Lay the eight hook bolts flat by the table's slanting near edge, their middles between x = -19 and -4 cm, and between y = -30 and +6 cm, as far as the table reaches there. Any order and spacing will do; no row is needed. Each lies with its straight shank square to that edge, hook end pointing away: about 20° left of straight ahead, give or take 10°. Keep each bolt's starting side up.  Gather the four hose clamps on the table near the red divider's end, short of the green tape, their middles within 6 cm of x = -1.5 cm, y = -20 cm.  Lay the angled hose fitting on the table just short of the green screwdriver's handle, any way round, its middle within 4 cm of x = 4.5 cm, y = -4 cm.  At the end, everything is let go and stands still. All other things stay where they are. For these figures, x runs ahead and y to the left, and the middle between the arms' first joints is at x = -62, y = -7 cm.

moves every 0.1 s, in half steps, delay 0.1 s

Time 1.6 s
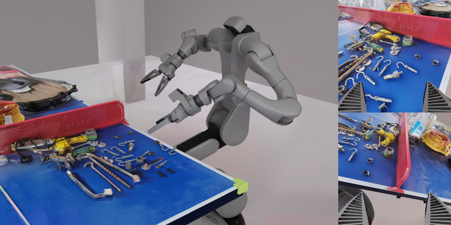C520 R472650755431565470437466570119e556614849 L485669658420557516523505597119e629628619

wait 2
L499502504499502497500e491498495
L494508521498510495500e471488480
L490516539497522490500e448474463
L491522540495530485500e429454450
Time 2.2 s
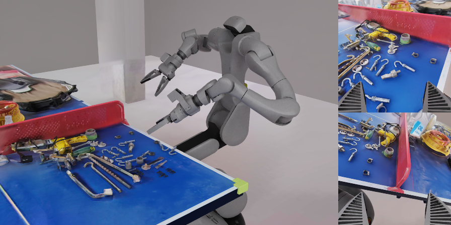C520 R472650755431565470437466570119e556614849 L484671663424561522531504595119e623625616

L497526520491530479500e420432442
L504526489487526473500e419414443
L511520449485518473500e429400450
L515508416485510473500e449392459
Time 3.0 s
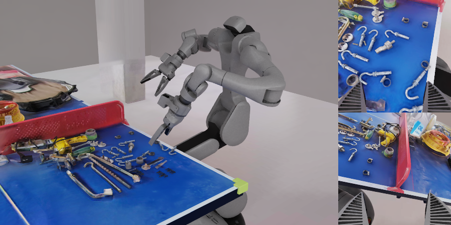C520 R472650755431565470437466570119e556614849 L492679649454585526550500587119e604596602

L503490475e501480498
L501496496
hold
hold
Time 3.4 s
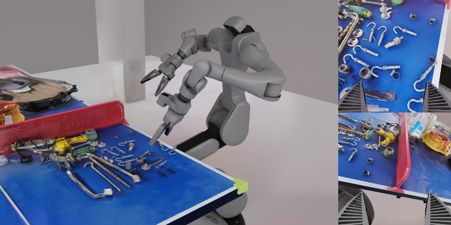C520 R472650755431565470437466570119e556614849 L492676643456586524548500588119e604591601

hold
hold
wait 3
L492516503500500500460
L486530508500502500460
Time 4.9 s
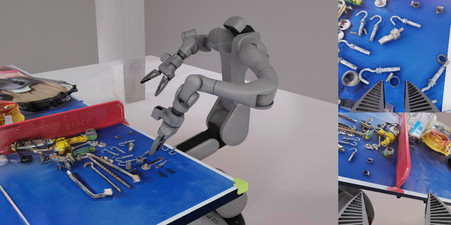C520 R472650755431565470437466570119e556614849 L486694648458587525549499587040e595600602

L485506505
L490504503
L493502502
L494500500499500502460e497488497
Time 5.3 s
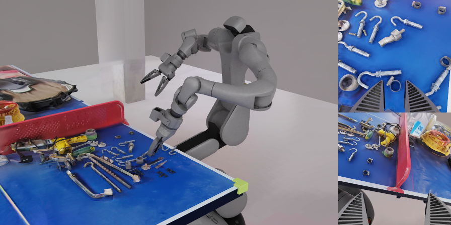C520 R472650755431565470437466570119e556614849 L484695648457587525549500587040e594601602

L496500500499500502460e497488497
L496496500499500502473
L496498500502500501473
L497498503502500501473
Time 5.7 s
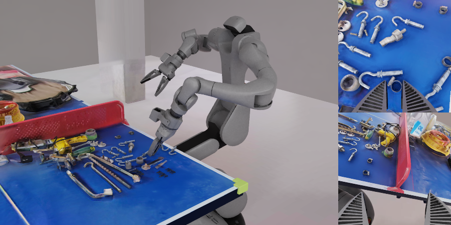C520 R472650755431565470437466570119e556614849 L484696648457587525549500587028e593600601

L496464500
L497430501
L499448497
L500482496
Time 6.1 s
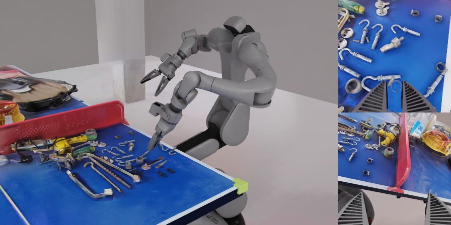C520 R472650755431565470437466570119e556614849 L484688649456586525549499587028e593598601

hold
hold
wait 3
L484494524
L467488547500502500490
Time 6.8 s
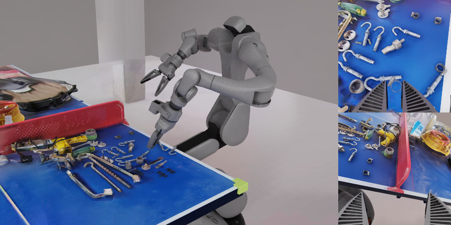C520 R472650755431565470437466570119e556614849 L483687649456587524549500587028e592598601

L456482558
L453486561502504501490e432506510
L452494563500504500490e427496513
L441482548498502506490
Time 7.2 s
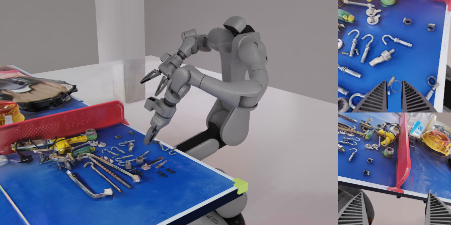C520 R472650755431565470437466570119e556614849 L476686661459587525551499586028e579603604

L441484553500504504490
L451496561
L453494555e438490521
L456496560502504501490e438480521
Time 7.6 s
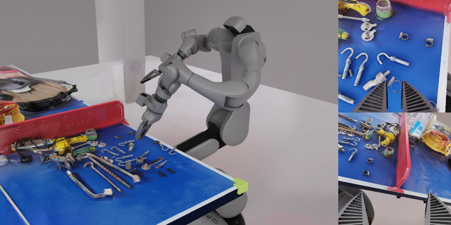C520 R472650755431565470437466570119e556614849 L468686671458587526552499585028e568604608

L440484552
L443486553500502504490
L453494561e439480532
L453498561500504500490e438468534
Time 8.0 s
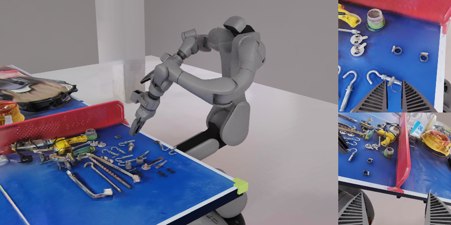C520 R472650755431565470437466570119e556614849 L460686683460587527555499584028e555602614

L441484553
L443484555500502504490
L447492561501504503490
L451494561e448462542
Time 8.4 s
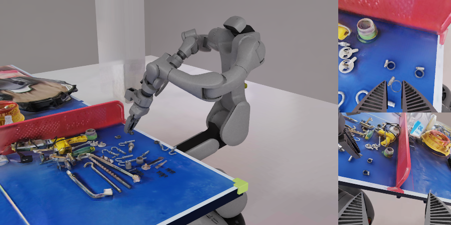C520 R472650755431565470437466570119e556614849 L450685693460587528556500583028e545597622

L451492561e449454545
L438482556500502506490
L445486556
L454506559
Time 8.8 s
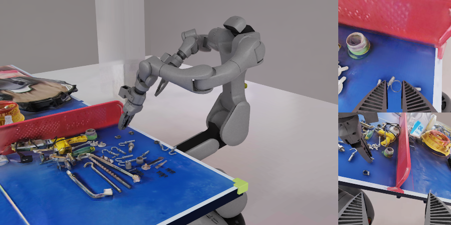C520 R472650755431565470437466570119e556614849 L442685704460587529558500582028e535592631

L454520559502504501490e458478565
L454524564e457476574
L460502538
L480510520
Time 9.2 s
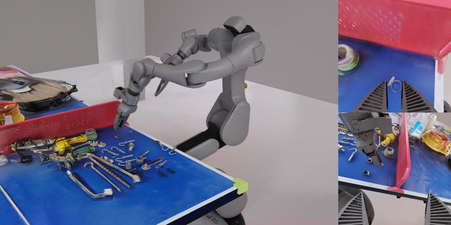C520 R472650755431565470437466570119e556614849 L435690714460587530559499581028e529590641

L492530503
L497530503500500500505
L499522504
L497510503501500503514
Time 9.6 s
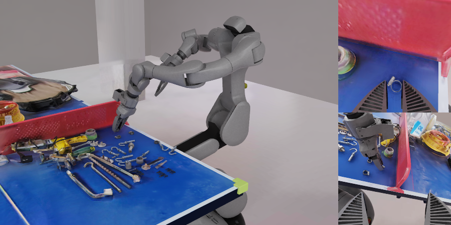C520 R472650755431565470437466570119e556614849 L434694714460587529559500580028e528590643

L497506503501500503509
L497482501500500500506e499486497
L496460500
L494446498499500502485
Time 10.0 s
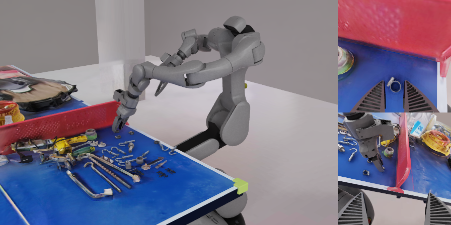C520 R472650755431565470437466570119e556614849 L435693715460587530559499580037e528590643

L496442499499500502484
L496464499499500502493
L496486499
hold
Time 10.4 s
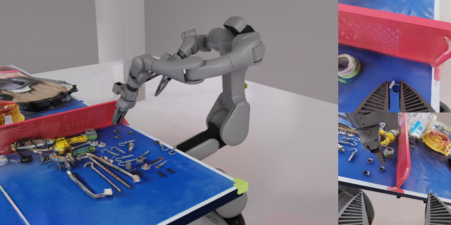C520 R472650755431565470437466570119e556614849 L434684715460587530560500580020e528586642

hold
hold
L504496506500504500500e499494504
L521490523494516500500e495476509
L545484539487530499500e491450518
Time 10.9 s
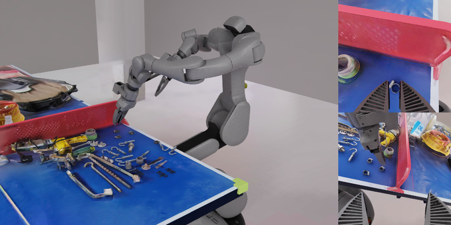C520 R472650755431565470437466570119e556614849 L435684715461587530561500579020e528584643

L571484540479542499500e490426526
L593490520472550496500e492408531
L609498488465552491500e498396538
L620506439458548486500e506390541
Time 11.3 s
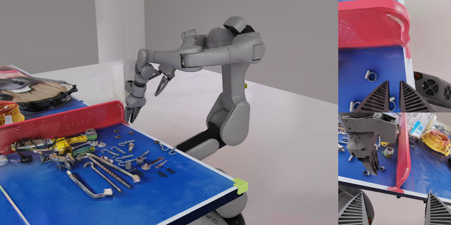C520 R472650755431565470437466570119e556614849 L457686718477595523585508553020e527569648

L623506391454542480500e515392540
L619498355453532478500e520398538
L609486336455522477500e525408535
L595476341461512479500e527422530
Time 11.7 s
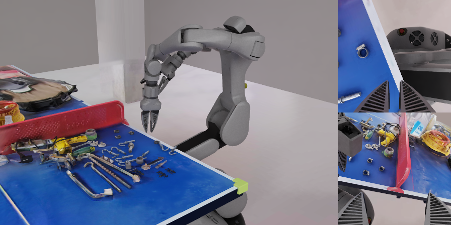C520 R472650755431565470437466570119e556614849 L480689695495600498595506531020e529552655

L568470372470506484500e523440524
L540476423482504491500e516462515
L513488473494502498500e508482507
L500496496
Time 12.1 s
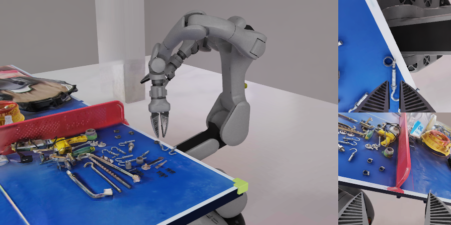C520 R472650755431565470437466570119e556614849 L493685673505598480596501527020e533542659

hold
hold
hold
hold
hold
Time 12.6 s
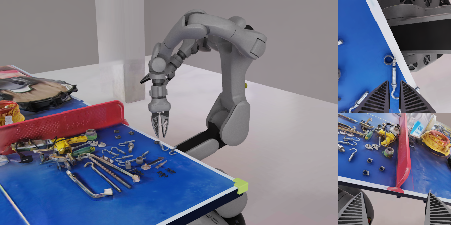C520 R472650755431565470437466570119e556614849 L493685672504598480596501527020e533541659

hold
hold
L500530494
L502554488
L505560487
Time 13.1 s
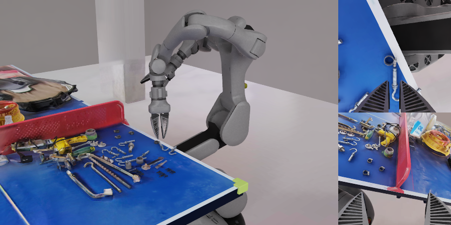C520 R472650755431565470437466570119e556614849 L493688671504598480596502527020e532543658

L502538494
L501522498e493512512
L497512501e496502516
L495504502
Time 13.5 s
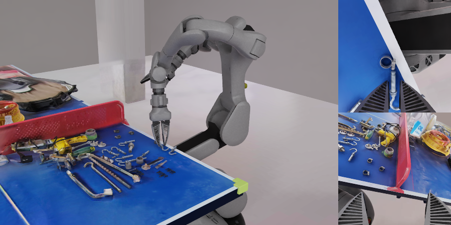C520 R472650755431565470437466570119e556614849 L494695670505598480596501527020e530547658

L495500502500500500480
L498500499500500500480
L500500500500500500493
L498500499500500500493
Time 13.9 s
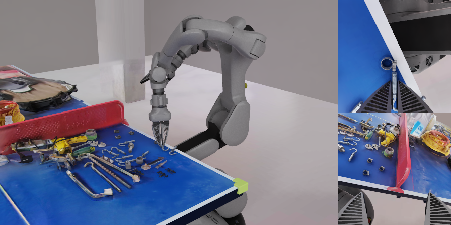C520 R472650755431565470437466570119e556614849 L494695670505598480596501527008e530547659

L498500499500500500493
L500466500
L500432500
L496446500
L498478495
L501496496
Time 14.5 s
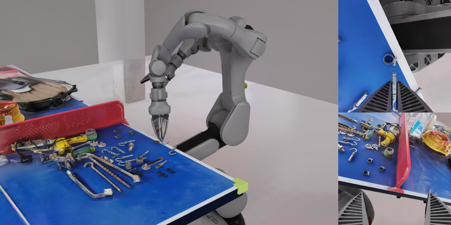C520 R472650755431565470437466570119e556614849 L493687671504598481596501527008e533541659

L503498497
L503498497
L503498497
hold
hold
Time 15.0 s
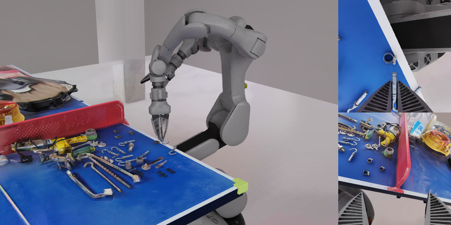C520 R472650755431565470437466570119e556614849 L494687670504598480596501527008e533541659

hold
L485490516500516500493
L471480532500532500493
L463486542500540500493
L464496540500542500493
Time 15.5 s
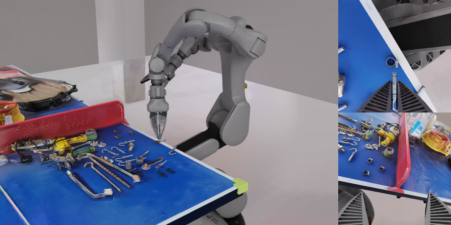C520 R472650755431565470437466570119e556614849 L489684674501598479600501510008e533539663

L464502540500540500493
L465502540500540500493
L464502540500540500493
L464500540500540500493
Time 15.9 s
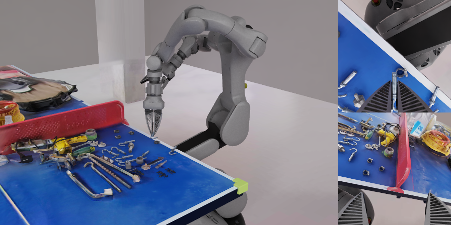C520 R472650755431565470437466570119e556614849 L483684681496598479599501485008e533539669

L464500540501540498493
L465502540501540498493
L465502540500540500493
L468504539500540500493
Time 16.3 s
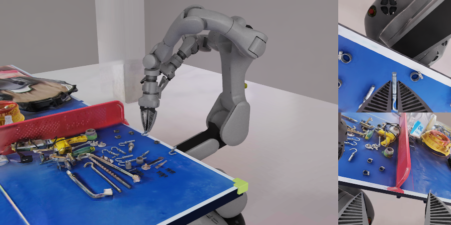C520 R472650755431565470437466570119e556614849 L475684689490598481591501458008e533540673

L466506538501540498493
L468510539501540498493e489522502
L468526539501540498493e483534500
L472540541501540498493
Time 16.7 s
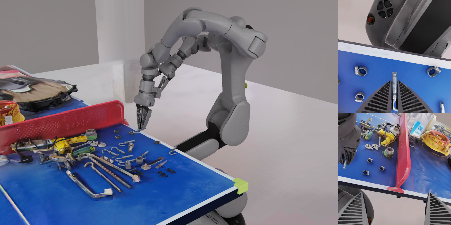C520 R472650755431565470437466570119e556614849 L466685697484598485573502432008e531543676

L488548525501524498493
L501548513501508498493
L503536503501502498505
L500524500e489526483
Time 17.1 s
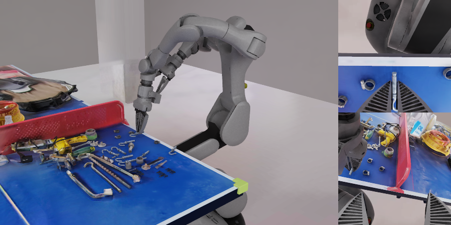C520 R472650755431565470437466570119e556614849 L464693700484598487566501425008e528549676

L500514500500502500514e491520477
L503510499501498498509
L504472500501500498506
L500434500
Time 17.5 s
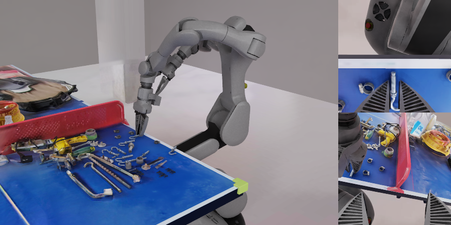C520 R472650755431565470437466570119e556614849 L464694700484598487566501425017e527551674

L500450500
L499482497
L504500500
L506502500
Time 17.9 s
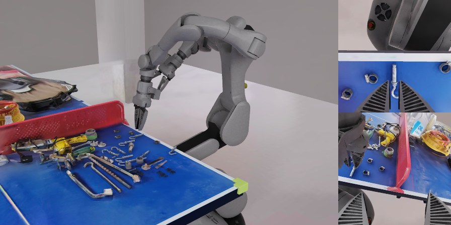C520 R472650755431565470437466570119e556614849 L463686700483598487566501425017e529547673

L506502500
hold
hold
hold
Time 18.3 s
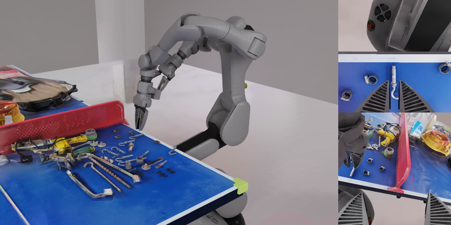C520 R472650755431565470437466570119e556614849 L464686700484598487566501424017e529546672

hold
L503504469498494499500e502494494
L515508392498478499500e511476476
L531506311498458499500e522456453
L544492271499444502500e534446440
L549482292500444506500e537446441
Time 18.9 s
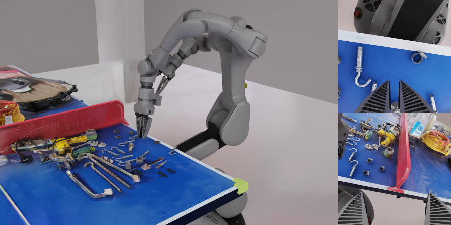C520 R472650755431565470437466570119e556614849 L472689667491598483583498444017e532541666

L536480362502460507500e530460460
L511486444500484504500e515480482
L495492490
L495498502
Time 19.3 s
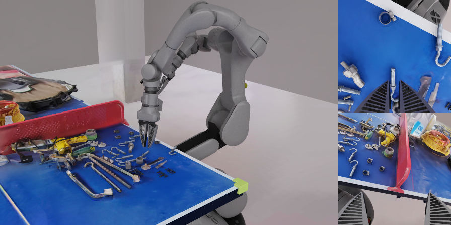C520 R472650755431565470437466570119e556614849 L477687650491598481591500459017e536535660

hold
hold
hold
hold
hold
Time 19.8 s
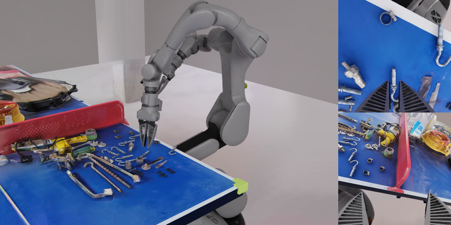C520 R472650755431565470437466570119e556614849 L477687650491598481591501459017e536536660

hold
L496526494500500500505
L495548490500498500505
L497546490
L498528493
L498518495
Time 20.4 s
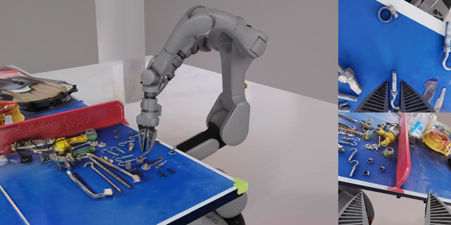C520 R472650755431565470437466570119e556614849 L477694649491598482591500459021e534540659

L498512495
L498506495e499506487
L496502494499500502479e501504485
L501504496500500500479
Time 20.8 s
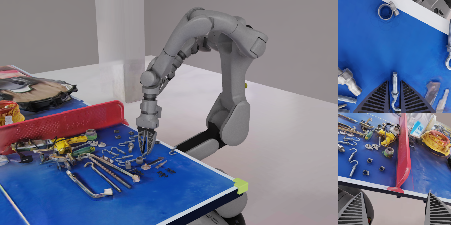C520 R472650755431565470437466570119e556614849 L476695649491598481591501459014e533542659

L503504499500500500493
L503504499500500500493
L503502499500500500493
L503468499
L503434499
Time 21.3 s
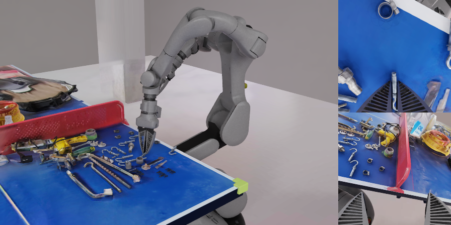C520 R472650755431565470437466570119e556614849 L476693648491598481591501459008e534540658

L497446501
L494476504
L500496504
L500498504
